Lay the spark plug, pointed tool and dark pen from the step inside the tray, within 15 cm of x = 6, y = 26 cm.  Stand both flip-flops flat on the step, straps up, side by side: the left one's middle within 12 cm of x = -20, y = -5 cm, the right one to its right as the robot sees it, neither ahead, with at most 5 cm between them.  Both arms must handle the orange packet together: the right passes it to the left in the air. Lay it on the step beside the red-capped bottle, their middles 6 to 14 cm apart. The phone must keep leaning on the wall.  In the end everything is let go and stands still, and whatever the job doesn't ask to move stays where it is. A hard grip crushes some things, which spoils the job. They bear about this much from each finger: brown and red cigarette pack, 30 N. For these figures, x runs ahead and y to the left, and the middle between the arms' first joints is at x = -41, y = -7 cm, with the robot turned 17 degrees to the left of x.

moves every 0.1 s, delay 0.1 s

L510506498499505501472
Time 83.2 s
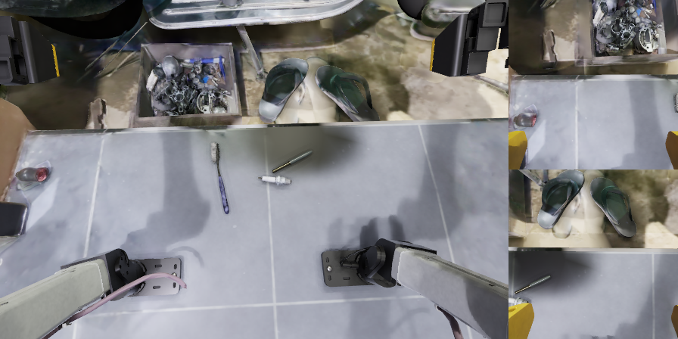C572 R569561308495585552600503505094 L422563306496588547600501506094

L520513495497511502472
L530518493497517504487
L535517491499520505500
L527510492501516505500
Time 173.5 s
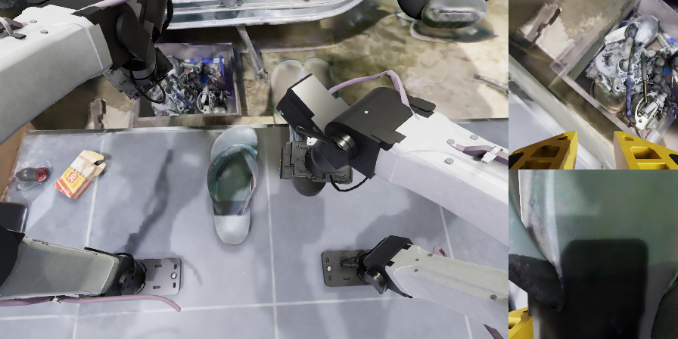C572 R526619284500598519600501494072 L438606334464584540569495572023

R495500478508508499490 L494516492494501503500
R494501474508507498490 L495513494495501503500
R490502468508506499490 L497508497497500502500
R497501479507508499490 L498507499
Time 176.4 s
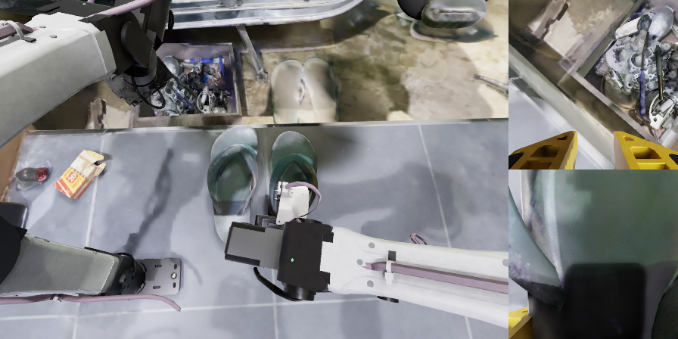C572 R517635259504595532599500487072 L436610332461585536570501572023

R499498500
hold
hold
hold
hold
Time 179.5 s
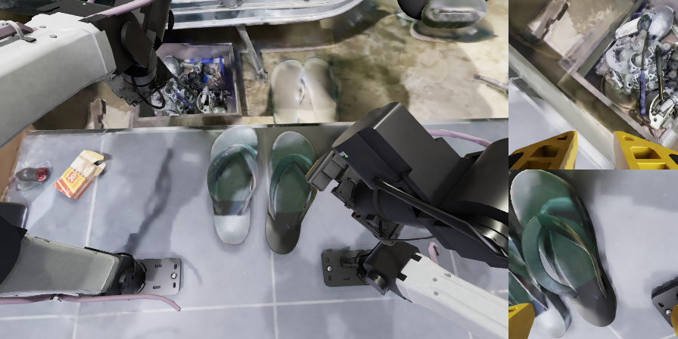C572 R538599272492596526576523439093 L436610332461585536570501572023

R494493498498493505500
R495493499499495504500
R496493500499497504500
R496493500499498503500
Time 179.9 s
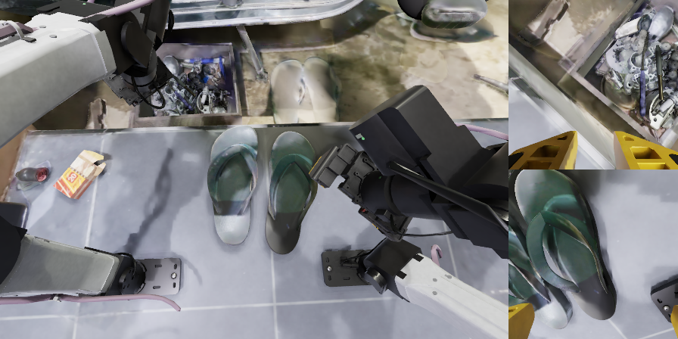C572 R537599272488596524578524443093 L436610332461585536570501572023

R497495500
R498498500
hold
hold
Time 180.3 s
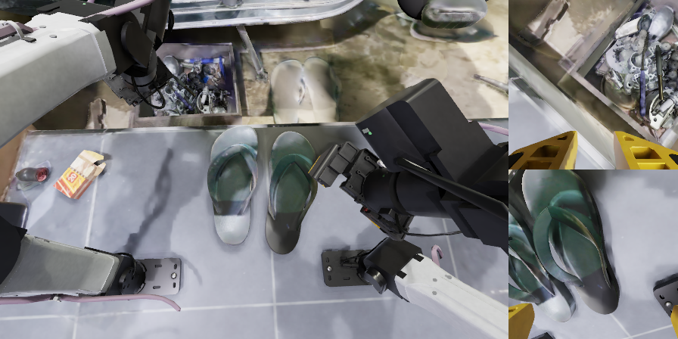C572 R536597272485596524579526444093 L436610332461585536570501572023

hold
hold
hold
hold
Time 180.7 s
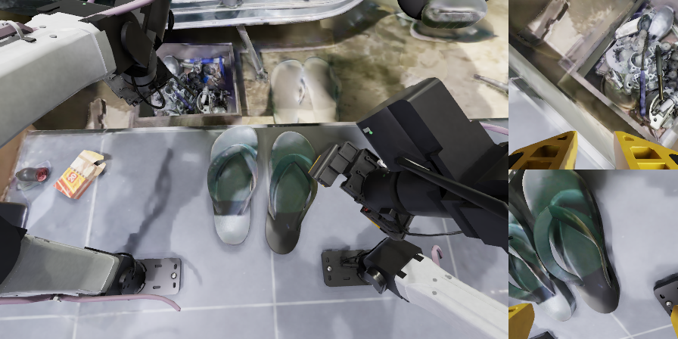C572 R536597272485596524579526444093 L436610332461585536570501572023

hold
hold
hold
hold
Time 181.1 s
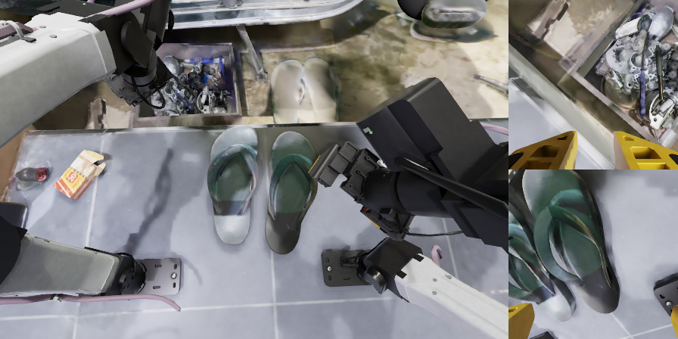C572 R536597272485596524579526444093 L436610332461585536570501572023

hold
hold
hold
hold
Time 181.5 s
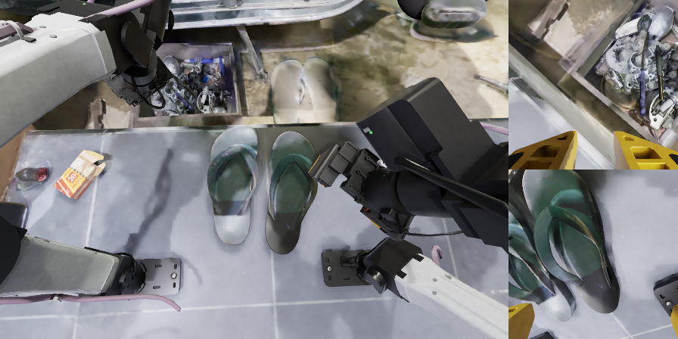C572 R536597272485596524579526444093 L436610332461585536570501572023

done
